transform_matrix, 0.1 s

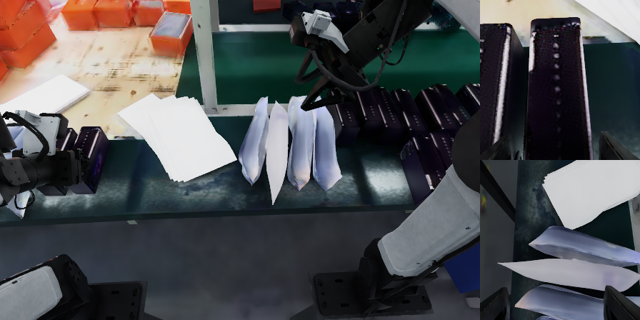R 290 -146 250, 0 62 -78, 100 -1 -1, 65. L 271 329 90, 68 0 -73, -4 -100 -4, 57. Camera -74 -10 571, 57 -4 -82, -5 -100 1
right matrix: 0.010 1.000 -0.004 0.290 0.784 -0.006 0.621 -0.146 0.621 -0.009 -0.784 0.250; gripper: 0.065
left matrix: 0.728 -0.035 0.685 0.271 -0.052 -0.999 0.004 0.329 0.684 -0.038 -0.729 0.090; gripper: 0.057

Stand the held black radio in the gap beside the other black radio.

right matrix: 0.011 1.000 -0.005 0.290 0.784 -0.006 0.621 -0.146 0.621 -0.011 -0.784 0.250; gripper: 0.066
left matrix: 0.784 -0.037 0.620 0.248 -0.027 -0.999 -0.026 0.323 0.620 0.004 -0.785 0.137
